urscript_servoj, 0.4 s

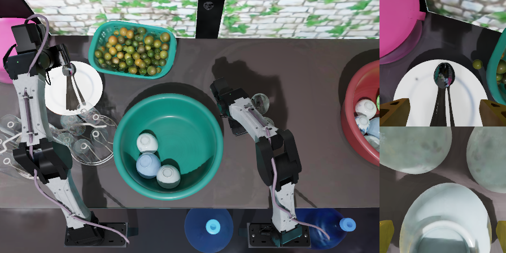R joints 24 129 98 -58 25 100, 425 -199 30, 19 -37 -91, -96 -25 -10, 93. L joints 13 131 139 -60 -2 -4, 557 449 230, 59 18 -79, 31 -95 1, 62. Camera 26 -8 1084, 32 0 -95, 0 -100 0
servoj([0.4111, 2.2444, 1.7059, -1.0067, 0.4397, 1.7423]) # right
rq_move(3) # right
servoj([0.2347, 2.2797, 2.4192, -1.0488, -0.0335, -0.0707]) # left
rq_move(87) # left

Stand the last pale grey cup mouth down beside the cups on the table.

servoj([0.4192, 2.2038, 1.9587, -1.3014, 0.4157, 1.7088]) # right
rq_move(0) # right
rq_move(86) # left
